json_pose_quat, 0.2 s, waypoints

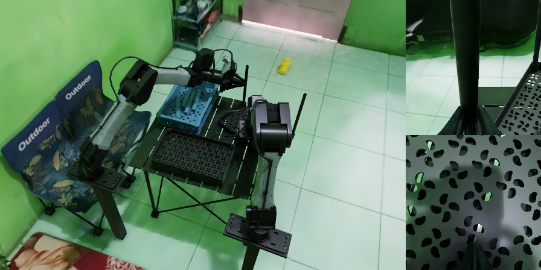R 407 -164 23, 48 16 -86, 34 -94 1, 0. L 537 -78 164, 29 -94 -20, -95 -25 -17, 11. Camera -497 -318 1034, 61 25 -75, 37 -93 0
{"right": {"position": [0.407, -0.164, 0.023], "rotation": [0.041, -0.950, -0.167, -0.260], "gripper": 0.000}, "left": {"position": [0.537, -0.078, 0.164], "rotation": [0.330, 0.578, -0.514, 0.541], "gripper": 0.011}}

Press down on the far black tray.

{"right": {"position": [0.400, -0.166, 0.017], "rotation": [0.044, -0.955, -0.166, -0.242]}, "left": {"position": [0.553, -0.072, 0.153], "rotation": [0.378, 0.621, -0.474, 0.497], "gripper": 0.000}}
